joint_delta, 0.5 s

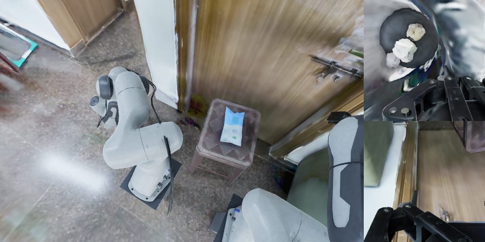R joints -4 -63 -8 -161 -2 126 -8, 345 -292 965, 47 2 -88, 2 100 4, 87. L joints 48 91 20 -78 -73 150 57, 188 746 221, 11 -8 -99, -86 50 -13, 6. Camera -118 28 1500, 39 22 -89, 49 -87 0

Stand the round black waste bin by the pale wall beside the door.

L512507487513508516496494
